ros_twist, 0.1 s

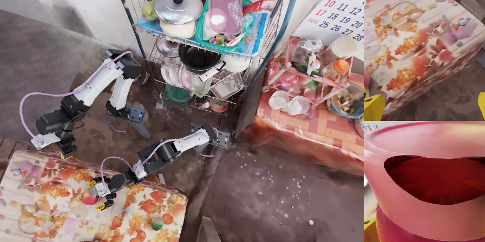R -435 214 -142, -70 70 -12, 71 70 -4, 91. L -259 381 12, -67 39 -64, 51 86 0, 93. Camera -212 -145 868, 23 7 -97, 27 -96 0

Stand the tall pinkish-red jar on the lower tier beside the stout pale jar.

right_twist: {linear: {x: 0.000, y: 0.002, z: 0.004}, angular: {x: -0.01, y: -0.04, z: -0.06}}
right_gripper: {position: 0.051}
left_twist: {linear: {x: 0.000, y: 0.000, z: 0.000}, angular: {x: 0.00, y: 0.00, z: 0.00}}
left_gripper: {position: 0.094}
